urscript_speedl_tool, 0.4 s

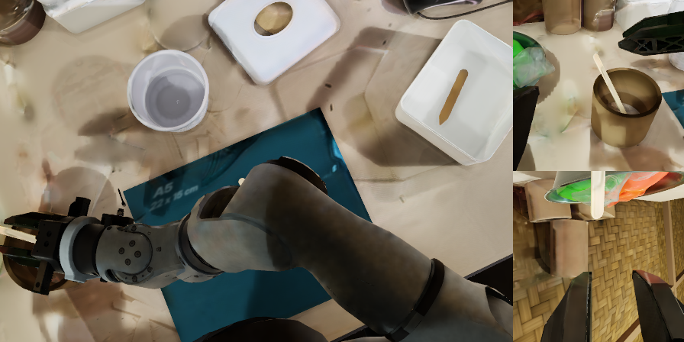R -307 713 11, -92 37 12, -18 -14 -97, 21. L -320 674 -124, -9 25 96, 99 -4 10, 82. Camera 856, -7 99 11, 100 7 0

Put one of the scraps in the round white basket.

speedl(in_tool([0.000, 0.001, 0.000, 0.00, 0.01, 0.00]), a=5) # right
rq_move(188) # right
speedl(in_tool([0.000, 0.000, 0.000, 0.00, 0.00, 0.00]), a=5) # left
rq_move(0) # left
